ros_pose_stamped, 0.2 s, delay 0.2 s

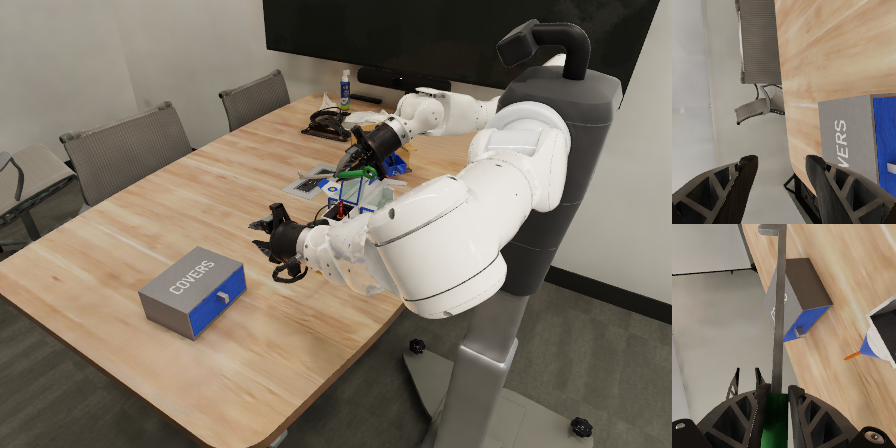R 384 37 267, 45 78 -45, -37 -29 -88, 14. L 442 284 227, 94 -15 -30, -30 7 -95, 32. Camera -65 823 744, 42 -71 -56, -86 -51 0
right_pose: {position: {x: 0.3839, y: 0.0370, z: 0.2668}, orientation: {x: -0.799, y: 0.292, z: -0.089, w: 0.518}}
right_gripper: {position: 0.0136}
left_pose: {position: {x: 0.4418, y: 0.2842, z: 0.2273}, orientation: {x: -0.517, y: 0.620, z: -0.443, w: 0.390}}
left_gripper: {position: 0.0322}

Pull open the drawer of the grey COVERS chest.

right_pose: {position: {x: 0.3400, y: 0.0253, z: 0.2714}, orientation: {x: -0.796, y: 0.199, z: -0.047, w: 0.570}}
right_gripper: {position: 0.0000}
left_pose: {position: {x: 0.4476, y: 0.3022, z: 0.2098}, orientation: {x: -0.608, y: 0.555, z: -0.445, w: 0.351}}
left_gripper: {position: 0.0331}
